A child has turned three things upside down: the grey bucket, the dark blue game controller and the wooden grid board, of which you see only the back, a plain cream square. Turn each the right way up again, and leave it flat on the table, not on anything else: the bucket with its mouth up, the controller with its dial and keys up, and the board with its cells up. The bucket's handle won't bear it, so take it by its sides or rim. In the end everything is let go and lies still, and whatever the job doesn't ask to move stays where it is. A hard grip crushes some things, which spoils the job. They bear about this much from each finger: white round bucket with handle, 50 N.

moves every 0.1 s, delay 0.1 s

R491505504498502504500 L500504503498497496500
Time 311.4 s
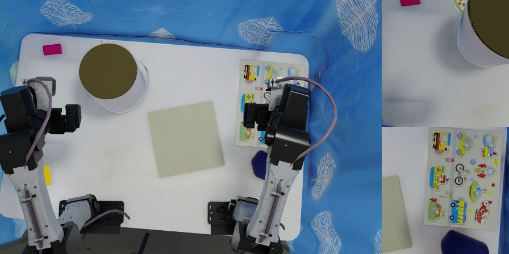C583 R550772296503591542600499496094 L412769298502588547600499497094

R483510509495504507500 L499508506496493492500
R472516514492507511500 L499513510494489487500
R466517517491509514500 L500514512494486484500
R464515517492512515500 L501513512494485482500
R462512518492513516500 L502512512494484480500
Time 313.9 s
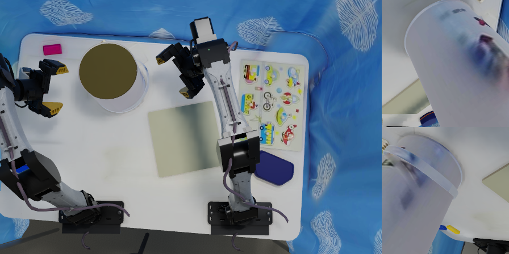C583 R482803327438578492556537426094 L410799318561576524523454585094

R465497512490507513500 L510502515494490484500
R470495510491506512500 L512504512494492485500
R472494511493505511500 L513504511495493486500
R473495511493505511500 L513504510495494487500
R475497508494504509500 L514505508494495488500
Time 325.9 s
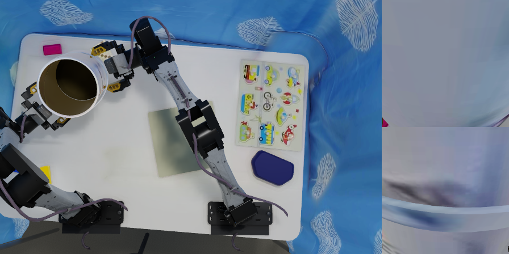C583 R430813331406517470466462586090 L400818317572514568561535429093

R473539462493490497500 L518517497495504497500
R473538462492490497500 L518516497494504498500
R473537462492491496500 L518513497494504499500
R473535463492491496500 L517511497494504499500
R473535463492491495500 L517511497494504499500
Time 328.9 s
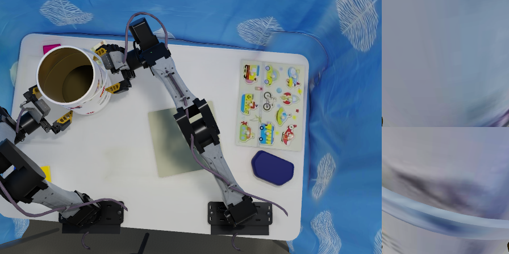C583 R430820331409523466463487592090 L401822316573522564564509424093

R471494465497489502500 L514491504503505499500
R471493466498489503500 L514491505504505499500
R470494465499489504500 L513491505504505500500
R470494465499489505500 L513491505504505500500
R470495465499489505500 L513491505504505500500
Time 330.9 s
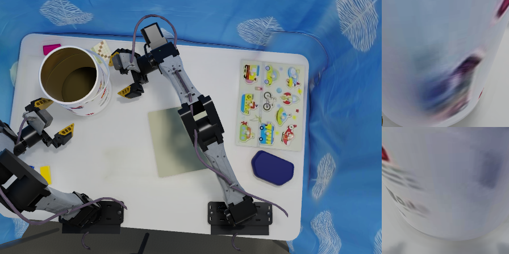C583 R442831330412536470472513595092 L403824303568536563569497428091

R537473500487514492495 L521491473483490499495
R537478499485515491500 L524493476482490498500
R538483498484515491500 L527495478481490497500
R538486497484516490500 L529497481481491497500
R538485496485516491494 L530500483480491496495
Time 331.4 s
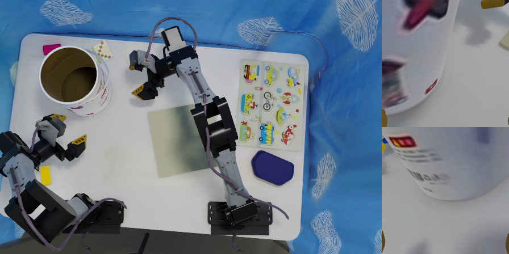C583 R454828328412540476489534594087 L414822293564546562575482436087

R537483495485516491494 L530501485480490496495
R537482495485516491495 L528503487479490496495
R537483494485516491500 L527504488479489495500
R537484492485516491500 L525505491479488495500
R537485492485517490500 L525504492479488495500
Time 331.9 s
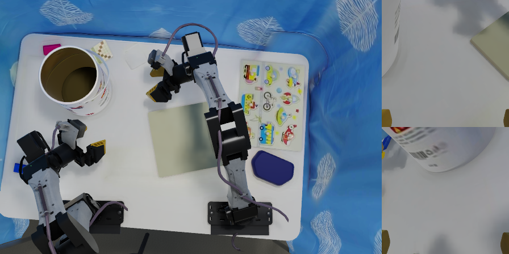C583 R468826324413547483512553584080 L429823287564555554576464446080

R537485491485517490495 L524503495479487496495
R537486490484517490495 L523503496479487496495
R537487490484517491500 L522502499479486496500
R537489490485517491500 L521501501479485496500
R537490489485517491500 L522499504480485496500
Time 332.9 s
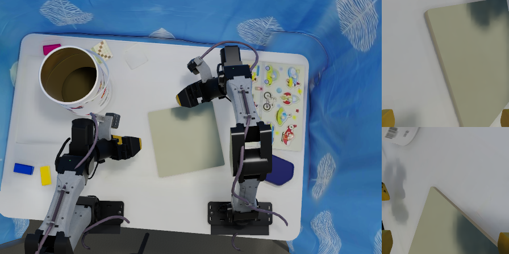C583 R496823315422562492556574537076 L457826285567569529574433489076

R537504485485517490500 L525495533484485498500
R537507485485517490500 L524498537485485497500
R534510486486516490500 L520502539487487497500
R529510487488514491500 L514503537489488497500
R524507489491511493500 L510501533492490497500
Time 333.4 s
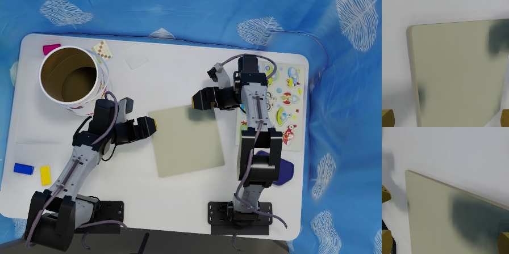C583 R507828310428569493568573511076 L466830293566572520571431515076

R516508493495507495500 L507501525497494497500
R511508497498504496500 L505500519501496498500
R507509498499503497500 L503500514503498499500
R506510499500502498500 L502500512504499499500
R506510498 L501502509503499500500
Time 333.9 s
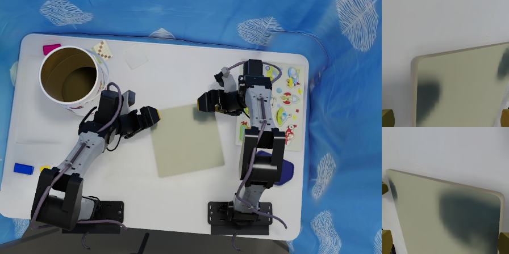C583 R511832308430572494572570502076 L468835299567572520568431524076

R505511498 L500503506
R505512498 L499505504
R505514497 L499506503
R505513496 L498507501
R505510497 L497507500
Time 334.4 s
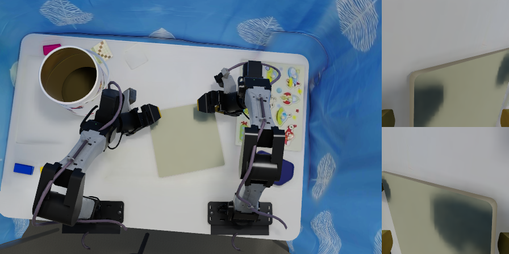C583 R511835308430572494572570503076 L469836301568570522567429522075

R505509497 L496507499
R505509497 L496507499
R505509497 L496507499
R505509496 L496507499
R505509496 L496507499
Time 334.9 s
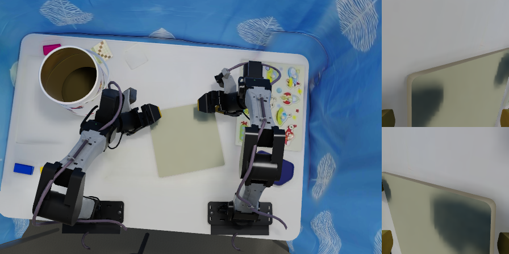C583 R511835309430571495571570502076 L469836301568570522566428522075

R505509496 L496507499
R505509496498501498500 L496507498
R505509496498501498500 L496507498
R502508494498501497500 L499507498
R499508491498500497500 L502506497
R497507491498500497500 L504506498
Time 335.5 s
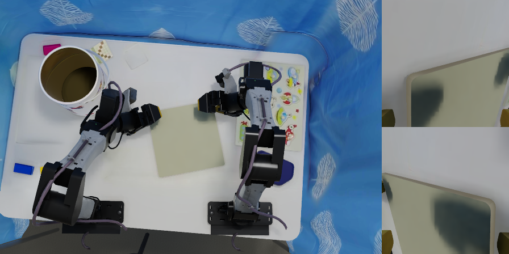C583 R511835309429571496571571502075 L470836301568570522566428522075

R496507491497500497500 L504506499499499503500
R495507490497500497500 L503505500499499503500
R493506490497499497500 L503505501500499503500
R491506489497498498500 L504505501500498503500
R490505489497498498500 L504504502500498503500
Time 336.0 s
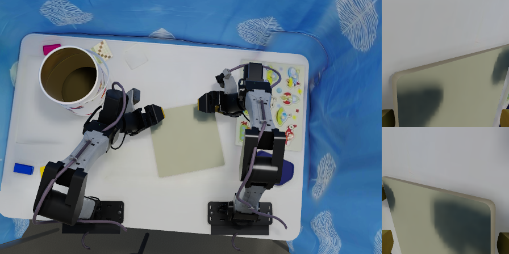C583 R511835309430571498571570500075 L472836301569569521566428521075

R486504484494497501500 L506501499499501501500
R481502479491496505500 L510498495500504498500
R477500477491495508500 L514494495501506495500
R473497476490495510500 L519490495502508493500
R472489479492496511500 L520480498504508492500
R471481482493496513500 L522471501505508490500
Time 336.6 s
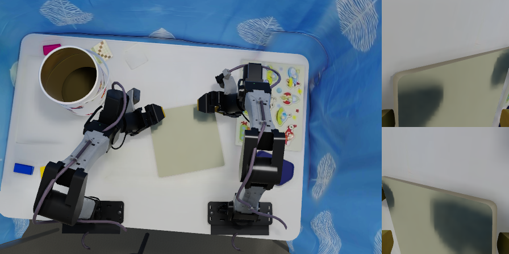C583 R511835308430572498572570500075 L472836301569570522566428523075

R470472484494496514500 L523462502507509489500
R469464487496497515500 L525452503508509488500
R469455493499497516500 L525444503508509488500
R469447500503498516500 L526435506509509487500
R470450504505498516500 L527438509511509487500
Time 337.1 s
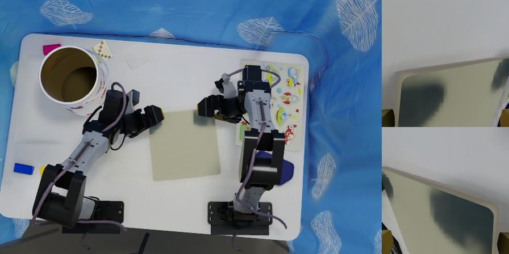C583 R511832303431571490572569493075 L471833299568571519567430525075

R470458505506498516500 L527446509512509487500
R470466502504498516500 L526454506510509487500
R470468500503498516500 L526456504509510487500
R470468500503498516500 L526456504509510487500
R470468500503498516500 L526456504510510487500
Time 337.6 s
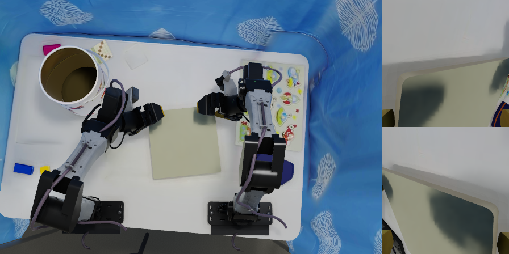C583 R511829304431572492572569495075 L471831301568571521567429524075

R470468500503498516500 L526457504510510487500
R470468500503498516500 L526457504509510487500
R470458499505498516500 L526446503512510487500
R470448499507498517500 L526436502514509487500
R470431499512498517500 L527420501518510488500
R470438501511497517500 L527427503517509488500
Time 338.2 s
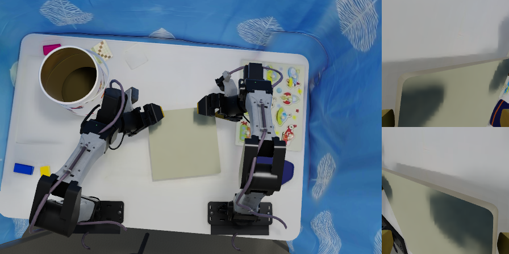C583 R511826304431572492572569496075 L471827300567571522567429523075

R470431500514497518500 L526421502520510488500
R469425496517497520500 L524415497522511489500
R469433495515497520500 L524423497520511489500
R468423494519497521500 L523416498524512490500
R466425492520497522500 L521420495525514491500
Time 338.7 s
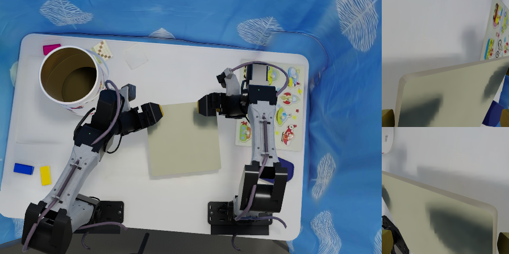C583 R511810304431573505573568508075 L471810301566567533568428511075

R466435492516496522500 L521430493522514491500
R465435488518495522500 L519430492524514491500
R464442483518494523500 L518436489525515492500
R463442479521493522500 L517434487528517492500
R461445474521491522500 L516436487531518493500
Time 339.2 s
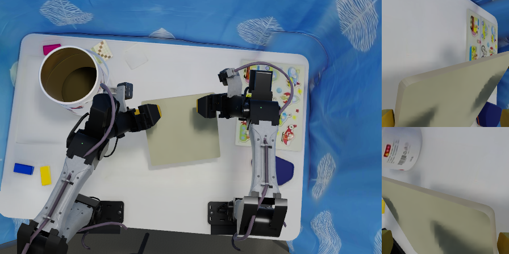C583 R509796306430567526572566524075 L471798301567561542570428494075

R460450471520489521500 L516441486532519493500
R458458468519487519500 L515449484531520494500
R455463464518484518500 L513459481529522495500
R454470463518482516500 L513469478527523496500
R454474462518481514500 L514475476527524496500
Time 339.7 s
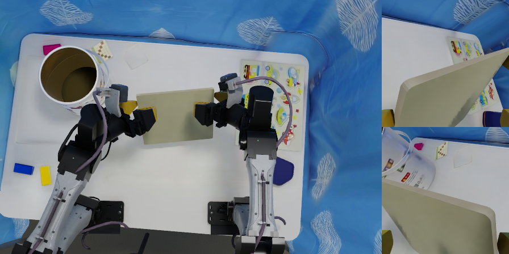C583 R507786306430551550572555543075 L468785303568546556571438465075

R454479462518480512500 L516480473526526496500
R454481461519479511500 L517483471526527497500
R455485461519478509500 L518486470526528497500
R455487461519478507500 L519487468526529498500
R456491462520477506500 L520490467526528498500
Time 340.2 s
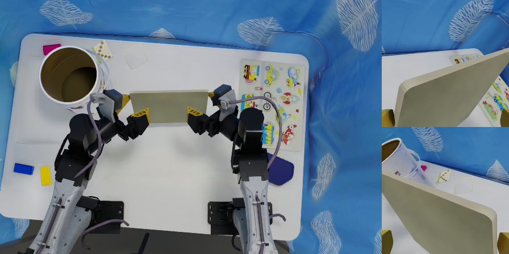C583 R503784304432532566573537558075 L464784305570530565570459442075

R458495464520476504500 L522492465526527499500
R460500464519475503500 L524495464525526499500
R461502465517474501500 L525497465523526500500
R462502465514474501500 L525496465519525500500
R462502466512474500500 L526495466516525500500
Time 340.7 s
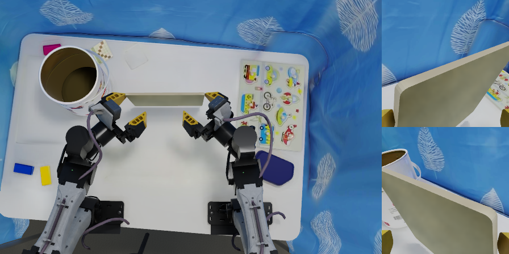C583 R501786303433516572574519565075 L462787304571514568570480431075

R463503466511475500500 L526496467515524500500
R463505467510475500500 L527497468514524500500
R464507467509475499500 L527499468513524501500
R464506468507474499500 L527498468511524501500
R464502468505474499500 L527495468508524501500
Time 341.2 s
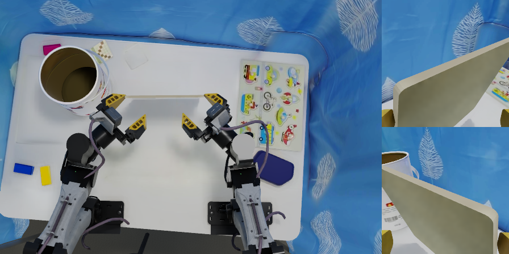C583 R500789302433508574574508567075 L461789304572507569570491429075

R464499467503474500500 L527492469506524500500
R464496467503474500500 L527490470506523500500
R464496467502474500500 L527490470505523500500
R464496467502474500500 L527489470505523500500
R464496467502474500500 L527489470505523500500
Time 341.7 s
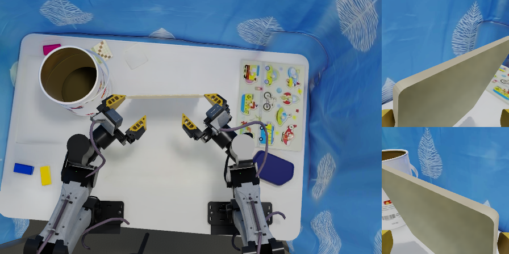C583 R500789303433507574574507567075 L461790304572506569569492428075

R464496467502474500500 L527489470505523500500
R464496467502474500500 L527489470505523500500
R464504461500474501500 L527497463503523500500
R465511455498475501500 L527505458501523500500
R467513445492475502500 L527507447495523499500
R468508439487475503500 L528501442491522499500
R469497440485475504500 L527489442489521497500
R469493443483476506500 L526486446486521496500
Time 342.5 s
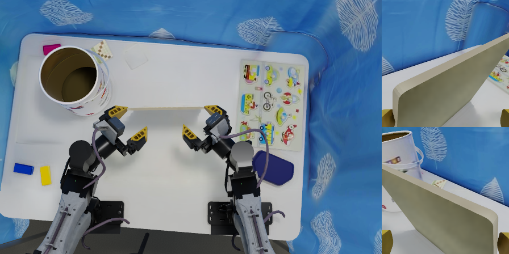C583 R501796294433518572574514566076 L462797295573517567569485429075

R469491447481476507500 L526485450483521495500
R470492448479477508500 L526484452482520494500
R471495450478477509500 L526488453481520494500
R471498451478477510500 L526490453480520493500
R470504452478478510500 L527495456480519493500
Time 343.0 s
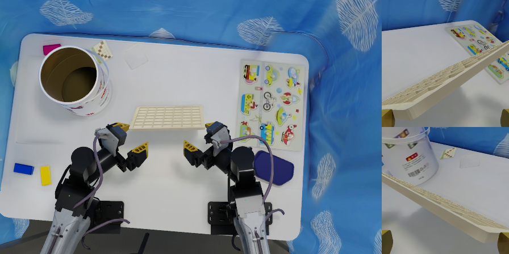C583 R501800283433538564574532559076 L463801284572536559569467436075

R470502454479478511500 L527494459482518492500
R469504461484480512500 L527496466486516491500
R468509467487481513500 L527501471489515490500
R468509470489481514500 L527501474491516489500
R467520470488480514500 L527512475491517490500
